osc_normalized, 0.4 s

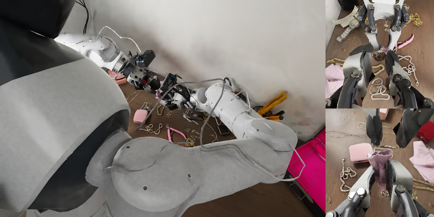R 391 23 113, -18 87 -45, 97 24 6, 17. L 393 55 151, 18 -88 -44, -98 -20 -1, 17. Camera -79 -331 846, 48 35 -80, 60 -80 0

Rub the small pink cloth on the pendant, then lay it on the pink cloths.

[0.005, -0.015, 0.034, -0.002, 0.001, 0.001, 0.96, 0.000, 0.000, 0.000, 0.000, 0.000, 0.000, 0.96]
